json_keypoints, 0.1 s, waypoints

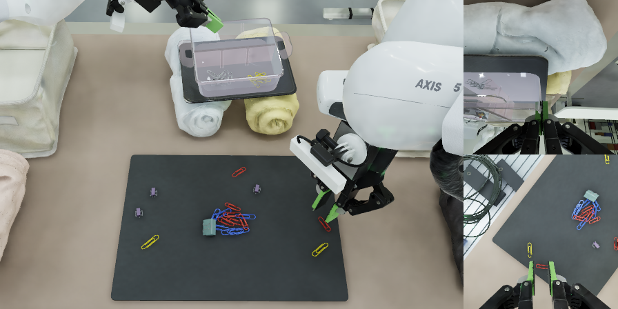R 328 -146 91, -22 27 -94, 78 62 -1, 21. L 670 28 136, 5 -63 -77, 99 12 -4, 3. Camera 1 0 701, 57 -1 -82, 0 -100 1
{"right": {"points": [354.6, -177.8, 203.1, 312.1, -158.5, 90.7, 344.2, -133.1, 90.4]}, "left": {"points": [664.4, 104.5, 229.0, 681.3, 29.8, 135.9, 658.5, 27.0, 136.9]}}

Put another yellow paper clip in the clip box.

{"right": {"points": [329.6, -188.2, 166.6, 287.6, -168.4, 54.1, 319.6, -143.0, 54.0]}, "left": {"points": [664.1, 104.3, 229.2, 679.4, 29.4, 136.2, 659.6, 26.9, 137.0]}}
